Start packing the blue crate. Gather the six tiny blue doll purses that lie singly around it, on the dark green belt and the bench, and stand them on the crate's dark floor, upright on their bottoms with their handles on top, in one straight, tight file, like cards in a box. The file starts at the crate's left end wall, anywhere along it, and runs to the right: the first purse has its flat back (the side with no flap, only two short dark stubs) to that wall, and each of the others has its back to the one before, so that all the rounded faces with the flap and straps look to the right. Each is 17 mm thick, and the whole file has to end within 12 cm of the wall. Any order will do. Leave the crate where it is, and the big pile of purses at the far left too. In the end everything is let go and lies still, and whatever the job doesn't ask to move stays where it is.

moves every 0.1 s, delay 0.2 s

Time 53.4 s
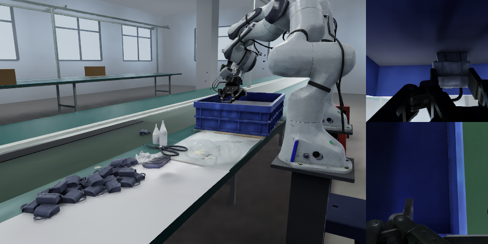C513 R576533690480589459410500544088e657428629 L556555591465562430590500455040e611458539

L500500498
hold
hold
hold
hold
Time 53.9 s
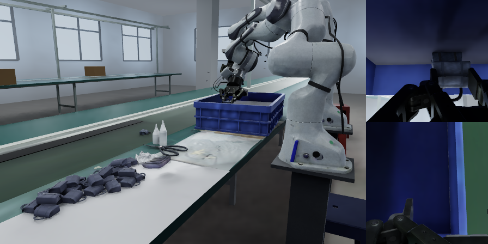C513 R576533690480589459410500544088e657428629 L557555590465561429590501456040e612459539

hold
L499505499
L499509497
L498513495
L497517494
L496516493
L496515493
L497511494
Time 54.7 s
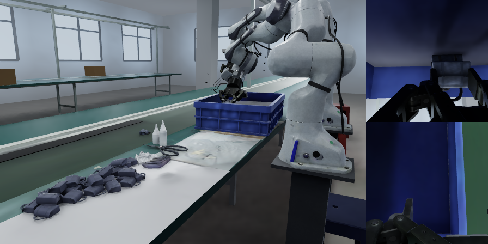C513 R576533690480589459410500544088e657428629 L557557589465560428590500457040e612460540

L498509495
L499506496
L499505497
L500505498
L500504498
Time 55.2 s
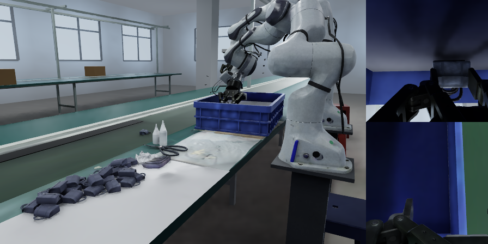C513 R576533690480589459410500544088e657428629 L556559588465560428590500457040e612460540

L500504498
L500503497
L501501497
L502499497
L502498498501500499527
L502498498500500500527
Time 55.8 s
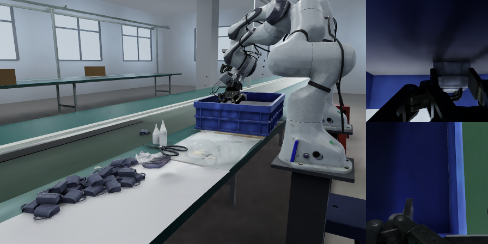C513 R575533690480589459410500544088e657428629 L555561588465561429590501456040e612460540

L500499500500500500527
L499499501500500501522
L498500501500500501509
L498500501
L498500501
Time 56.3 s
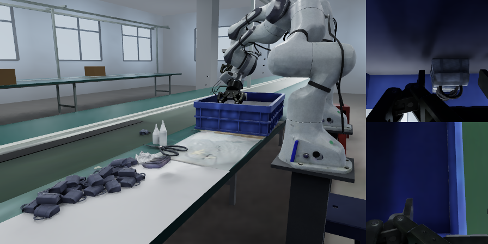C513 R575533690480589459410500544088e657428629 L556560587466562429590500457067e612458539

L498500501
L498500501
L498500501
L498500501
L498500501
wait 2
L499491505
L500483508
L498472511500501500500
L497462511499502499500
L491455509500505496500
L485451506501508493500
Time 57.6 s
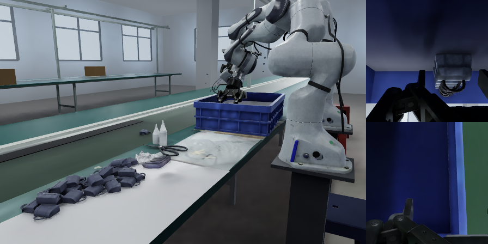C513 R576533690480589459410500544088e657428629 L556557589465562430590502457067e611458538

L475452499503513490500
L467453492504516488500
L456461484505520486500
L449468476506522485500
L444478469506524485500
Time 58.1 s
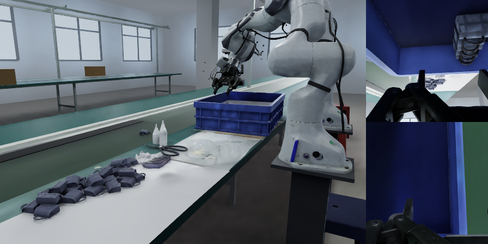C513 R576533690480589459410500544088e657428629 L547541593460567438584499445067e608449532

L442485465506526485500
L442495463505527486500
L443501463505528488500
L444508464505529490500
L445512465504529491500
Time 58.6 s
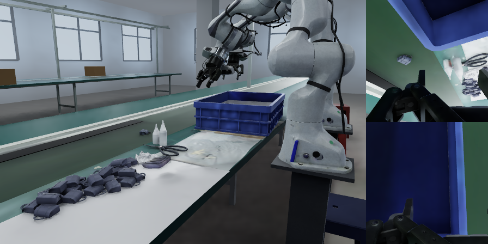C513 R576533690480589459410500544088e657428629 L522534586454578457563493422067e599434517

L446517466504529493500
L446520467503529494500
L446525468503529496500
L445528469503530498500
L445532470503530500500
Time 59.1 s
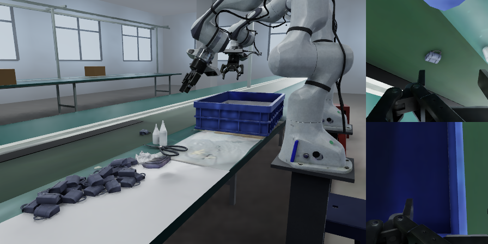C513 R576533690480589459410500544088e657428629 L498540575449584480530496405067e591428505

L444535471502529502500
L444540474500526503500
L444543478499523505500
L447545483498516505500
L449545487497511504500
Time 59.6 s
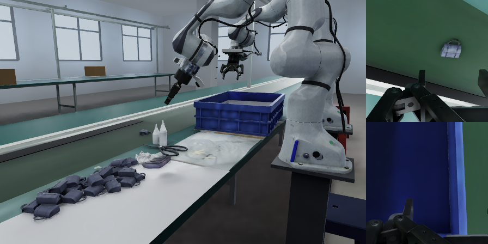C513 R576533690480589459410500544088e657428629 L478552565446584506494503400067e581430504

L452541492496506504500
L455536497496504504500
L461531501497502503500
L465527502498502503500
L471519502498501503500
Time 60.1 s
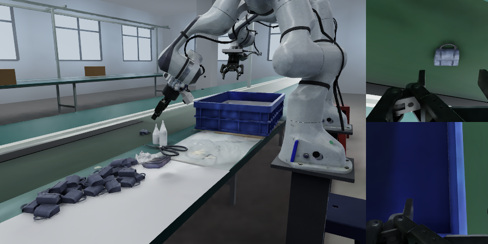C513 R576533690480589459410500544088e657428629 L465568560446583511483502401067e570441515

L475513501
L480507501
L483502501
L485500500
L486499499
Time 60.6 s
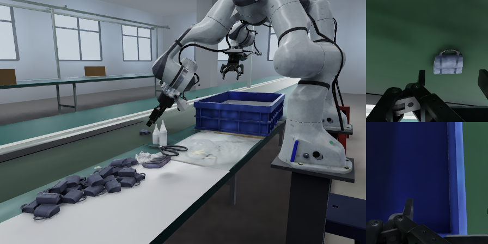C513 R576533690480589459410500544088e657428629 L460575560445583511481500402067e565448520

L487499499
L487499499
L489500499
L492500498
L495500498
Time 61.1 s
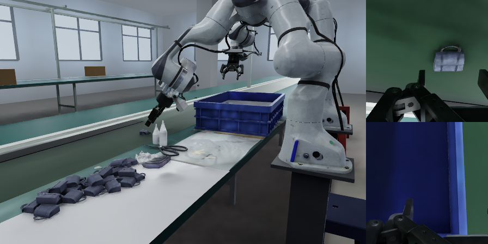C513 R576533690480589459410500544088e657428629 L458575561444582511482501402067e565449521

L498500499
hold
hold
L500498499
hold
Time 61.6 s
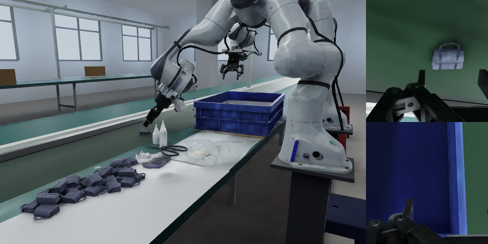C513 R576533690480589459410500544088e657428629 L457575560444582510482500402067e564450521

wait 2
L502499500
L502499500
L502499500
L499504501
L496510501
L493516502
L490521503500499500500
L488523503
L488523504
L490519504
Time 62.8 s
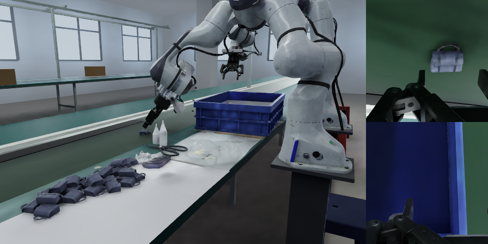C513 R576533690480589459410500544088e657428629 L456577560443582509483499402067e563452523

L491516504
L494511503
L496507503
L497505503
L498505503
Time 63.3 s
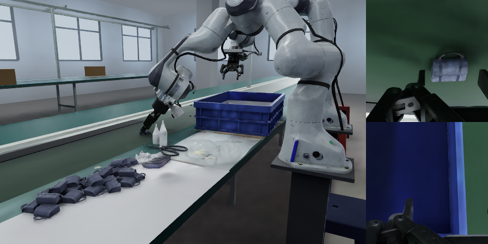C513 R576533690480589459410500544088e657428629 L453582560443582509482498402067e561457525

L498505502
L499505502
L499505501
L499504501
L499502501
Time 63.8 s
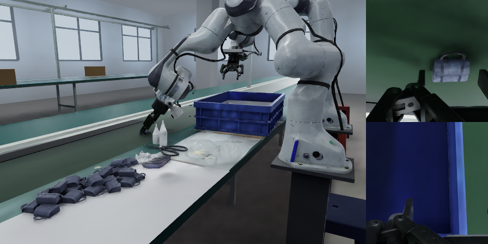C513 R576533690480589459410500544088e657428629 L453583561443582509482499402067e561457525

hold
hold
hold
hold
L501500499501500500494
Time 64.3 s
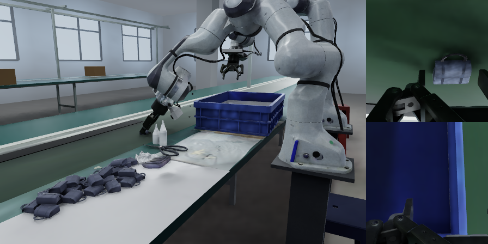C513 R576533690480589459410500544088e657428629 L452583561444582510482500402067e560458525

L501500499501500500494
L501500499500500499460
L500500498500500499460
L500500498500500500460
L500499499500500500460
L501489499499500500460
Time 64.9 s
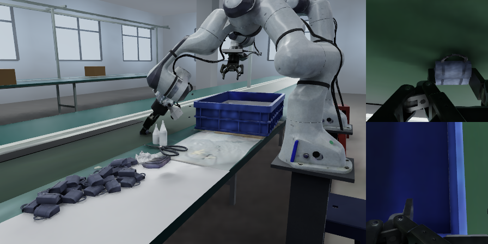C513 R576533690480589459410500544088e657428629 L452584561444582511482501402044e559458525

L502479499499500500460
L504465500497501500460
L506453500494503500490
L514441500487508499490
L521434500480513498490
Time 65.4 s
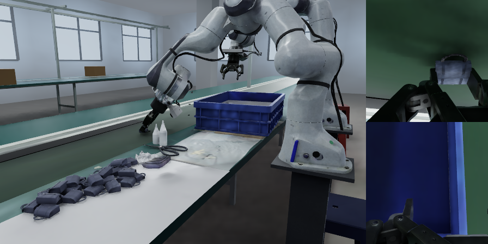C513 R576533690480589459410500544088e657428629 L452581562443582511483501401041e560457524

L533429502473518497490
L540427504469522496490
L551430507466524495490
L557436509464525493490
L564446512464526492490
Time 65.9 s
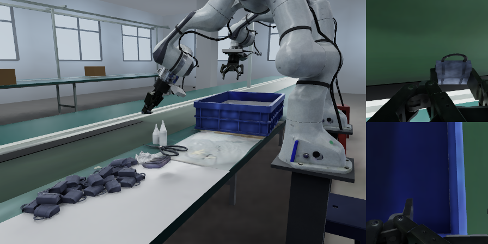C513 R576533690480589459410500544088e657428629 L455560565445583499470479407041e566441512

L567454516464526491490
L570463521464525489490
L571469523464524488490
L570476525465523487490
L569480526466523486490
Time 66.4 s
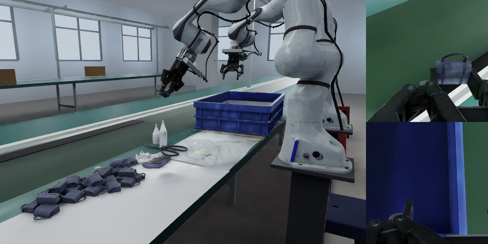C513 R576533690480589459410500544088e657428629 L480538573450583475438446443041e579431505

L566486525468521485490
L562491526469520484490
L560497526469519483490
L559500527469518482490
L562504528469518481490
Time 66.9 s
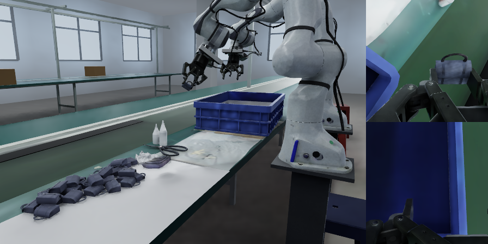C513 R576533690480589459410500544088e657428629 L507531582454577456418444488041e585433511

L564507529469518480490
L566511530469517479490
L567514529469517477490
L564519527472514478490
L561523525475512480490
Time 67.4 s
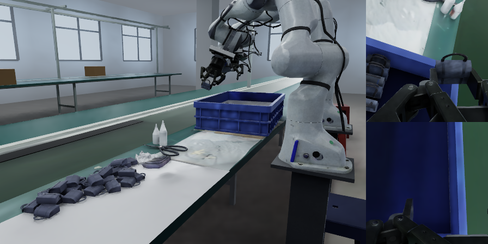C513 R576533690480589459410500544088e657428629 L532533590459567438409469526041e588443525

L552528519482508485490
L546531514488505490490
L535532507493502494490
L527531501495501497490
L518528496497500498490
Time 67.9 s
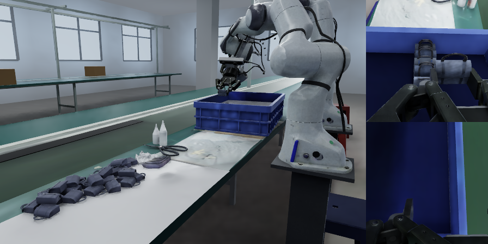C513 R576533690480589459410500544088e657428629 L551543597463559428410495543041e592457538

L511527494
L507522494
L506518493
L505510494
L504505495
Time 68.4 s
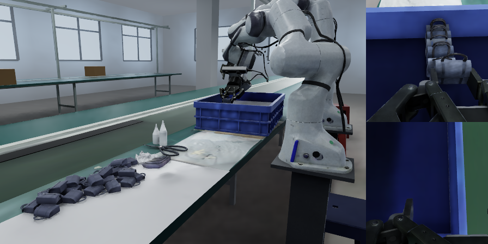C513 R576533690480589459410500544088e657428629 L557555597464557426410501544041e593463542

L504502497
L504501497
L504501497
L504501497
L503501497
L502500498
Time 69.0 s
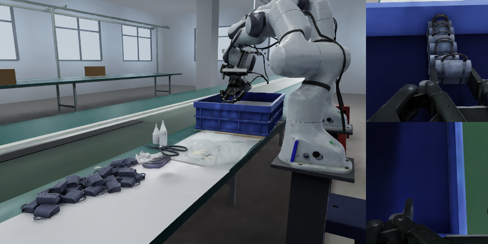C513 R576533690480589459410500544088e657428629 L558557596464557426410500544041e593464542

L501498498
L501497499
L501497499
L501497499
hold
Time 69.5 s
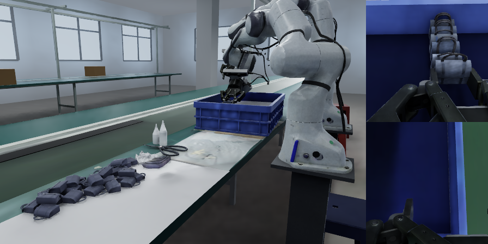C513 R576533690480589459410500544088e657428629 L558557595464557426410500543041e593463542

hold
hold
hold
hold
hold
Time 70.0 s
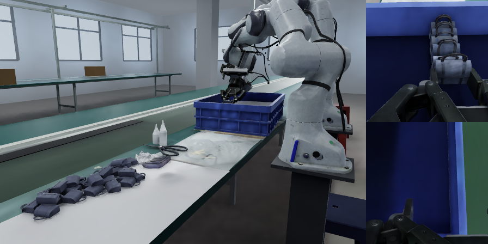C513 R576533690480589459410500544088e657428629 L559557595464557426410500544041e593462541

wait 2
L499504500
L499508498
L498512497
L497515495
L496514495
L495513494
L494510495
L494507495
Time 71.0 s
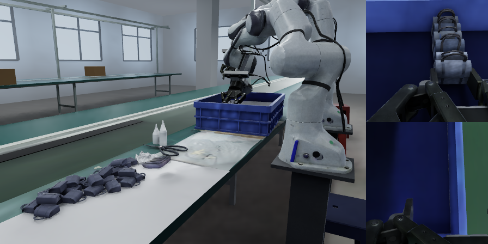C513 R576533690480589459410500544088e657428629 L559560594464557426410500544041e593462541

L494505496
L494503497
L495502498
L495501498
L495500499
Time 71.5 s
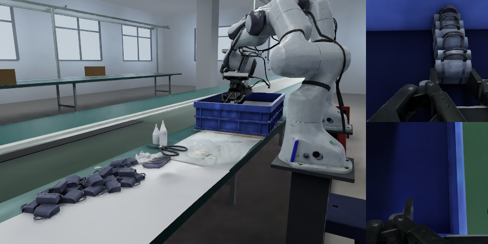C513 R576533690480589459410500544088e657428629 L559562592464557426410500544041e593462541

L495500499
L496500499
L497500499
hold
hold
L501499500500500501526
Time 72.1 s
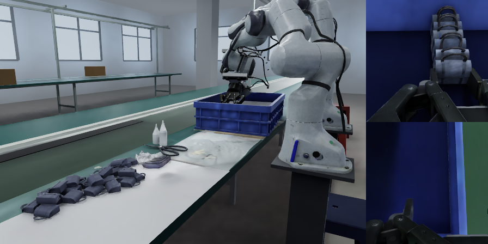C513 R576533690480589459410500544088e657428629 L557563592464557426410500543041e592462541

L501499500500500501526
L501499501500500501526
L501500501500500501521
L502494504500500500509
L504489507
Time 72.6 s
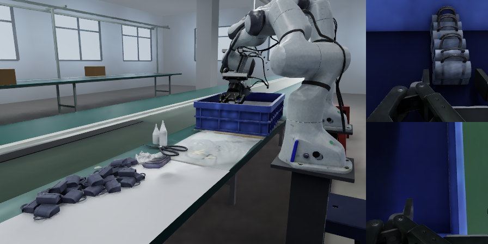C513 R576533690480589459410500544088e657428629 L557562592464557426410500543058e592462541

L507479513
L510470518
L512462522499500500523
L514459525498501500523
L513460526498501499522
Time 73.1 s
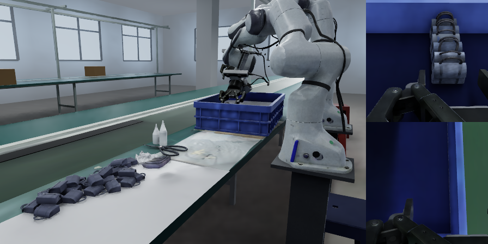C513 R576533690480589459410500544088e657428629 L558557594464558427410498543066e593461541

L512464525498501499510
L509472523497500498500
L507479520497500498500
L504489516497500498500
L503495513497500499500
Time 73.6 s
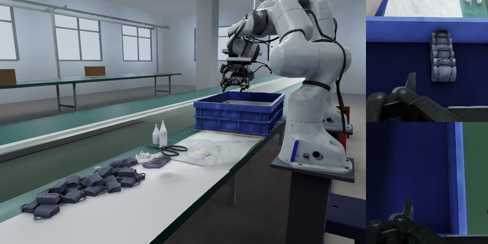C513 R576533690480589459410500544088e657428629 L563542602463558427410497543089e596462541

L502500509497501499500
L501502507497501499500
L500502505497501499500
L500501504496501499500
L499501503496501499500
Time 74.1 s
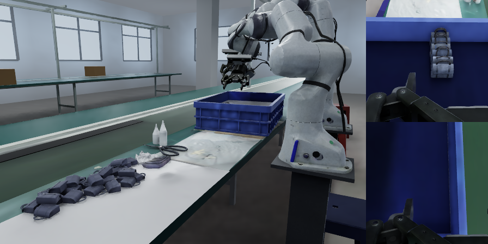C513 R576533690480589459410500544088e657428629 L564539605464559428410497543089e597465543

L499501504497501500500
L499502505
L499500506
L498497505
L498495504
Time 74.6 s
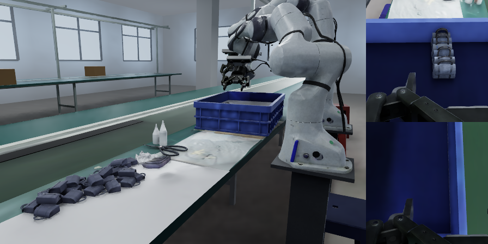C513 R576533690480589459410500544088e657428629 L564540604464557426410500543089e597468544

L497495502
L497496500
L498498499
L499499498
L499500498
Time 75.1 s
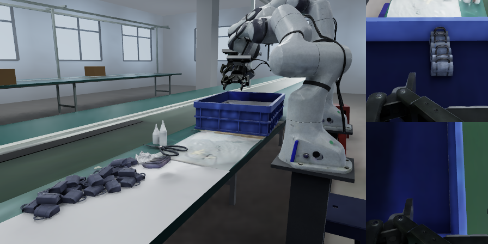C513 R576533690480589459410500544088e657428629 L564540606464557426410499543089e597470545

L500500498
L500500498
L500500498
L500500498
hold
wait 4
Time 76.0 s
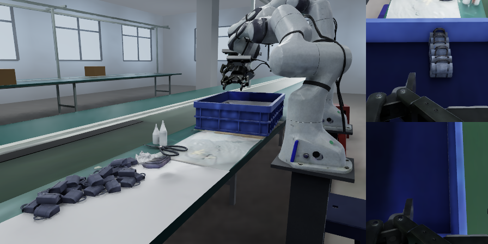C513 R576533690480589459410500544088e657428629 L564540605463556426410499543089e597469545

hold
hold
hold
L500502501
L500502501
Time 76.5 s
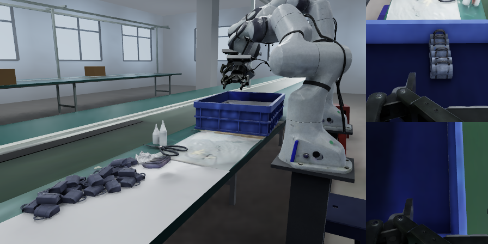C513 R576533690480589459410500544088e657428629 L564539605463556426410499544089e597469545

L500502501
hold
hold
hold
hold
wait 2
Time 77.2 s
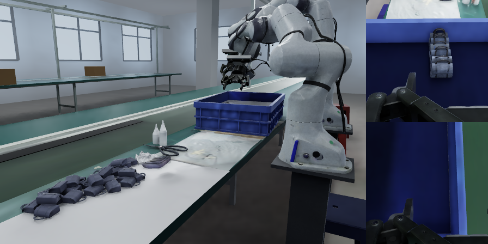C513 R576533690480589459410500544088e657428629 L564539605463557426410499544089e597469545

hold
hold
hold
hold
hold
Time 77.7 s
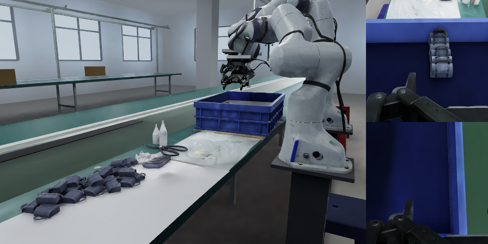C513 R576533690480589459410500544088e657428629 L564539605463557426410499544089e597469545

hold
hold
hold
hold
hold
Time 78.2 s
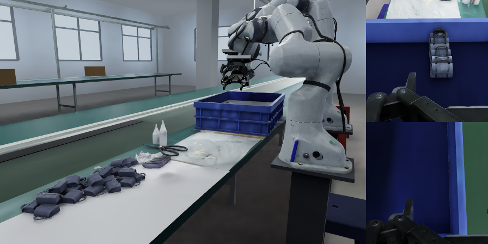C513 R576533690480589459410500544088e657428629 L564539605463557426410499544089e597469545

done
